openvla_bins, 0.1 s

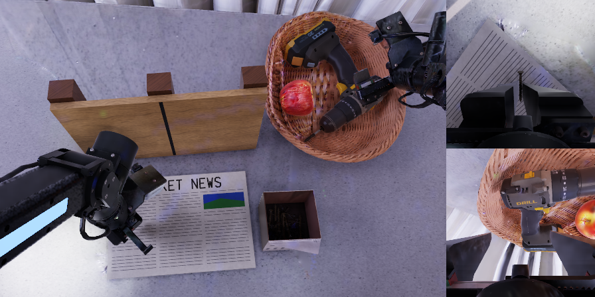R 302 -147 711, -10 -25 96, -91 41 1, 83. L -182 141 671, -3 43 90, -72 -63 28, 5. Camera 709, 1 -42 -91

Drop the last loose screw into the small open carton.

128 128 128 128 128 128 255 147 123 118 129 124 117 0
